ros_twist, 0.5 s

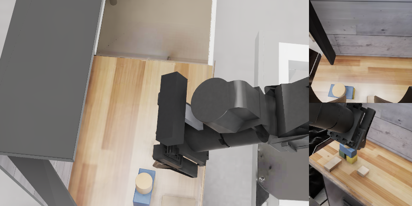R 330 17 117, 80 2 -59, 2 -100 0, 52. Camera 318 249 831, 4 -40 -92, -99 -11 0

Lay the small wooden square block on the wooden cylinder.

twist: {linear: {x: -0.022, y: -0.038, z: -0.052}, angular: {x: -0.01, y: 0.09, z: -0.11}}
gripper: {position: 0.051}
